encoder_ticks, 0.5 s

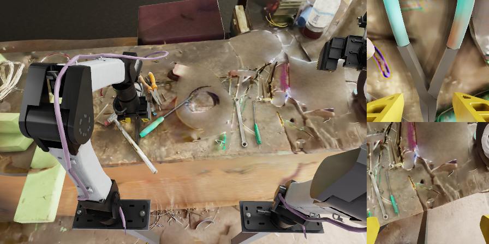R joints -27 78 96 -83 -5 -11, 257 -342 300, 43 -11 -90, -25 -97 0, 94. L joints -7 103 62 -50 0 -12, 298 194 28, -1 0 -100, 9 -100 0, 46. Camera -120 -2 710, 51 5 -86, 2 -100 -4
1742,2931,3146,1103,1986,1922,94,1967,3217,2758,1474,2047,1906,46

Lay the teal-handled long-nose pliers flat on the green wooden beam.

1742,2931,3146,1103,1986,1922,94,1965,3242,2753,1505,2043,1907,46
